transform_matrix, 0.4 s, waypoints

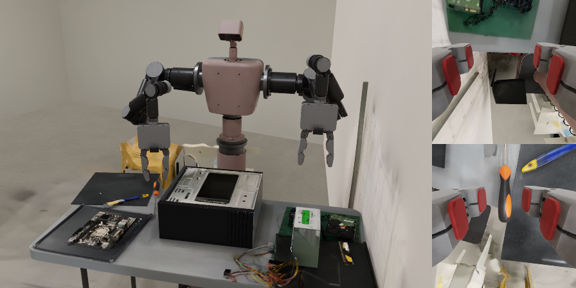R 367 -285 75, 6 2 -100, 31 -95 0, 64. L 346 434 215, 2 1 -100, 3 -100 0, 105. Camera 2072 432 912, -91 -23 -34, -24 97 0
right matrix: 0.947 0.315 0.061 0.367 0.314 -0.949 0.023 -0.285 0.065 -0.003 -0.998 0.075; gripper: 0.064
left matrix: 0.999 0.029 0.023 0.346 0.029 -1.000 0.005 0.434 0.023 -0.005 -1.000 0.215; gripper: 0.105

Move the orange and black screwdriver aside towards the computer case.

right matrix: 0.944 0.323 0.060 0.367 0.323 -0.946 0.015 -0.285 0.062 0.005 -0.998 0.050; gripper: 0.050
left matrix: 0.999 0.030 0.023 0.346 0.029 -1.000 0.005 0.434 0.023 -0.005 -1.000 0.215
